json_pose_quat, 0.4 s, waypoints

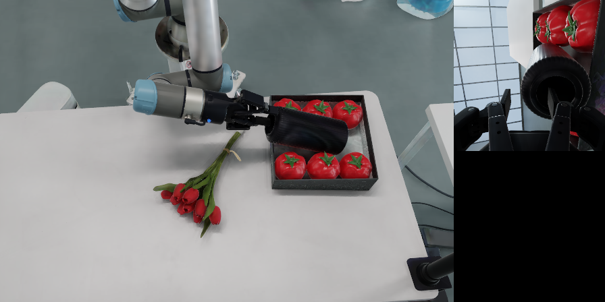R 300 375 158, -40 88 -25, 9 -24 -97, 49. Camera 834 496 973, -44 -19 -88, -41 91 1
{"arm": {"position": [0.300, 0.375, 0.158], "rotation": [0.596, -0.775, -0.160, 0.134], "gripper": 0.049}}

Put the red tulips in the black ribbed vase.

{"arm": {"position": [0.306, 0.359, 0.170], "rotation": [0.559, -0.802, -0.168, 0.122], "gripper": 0.062}}
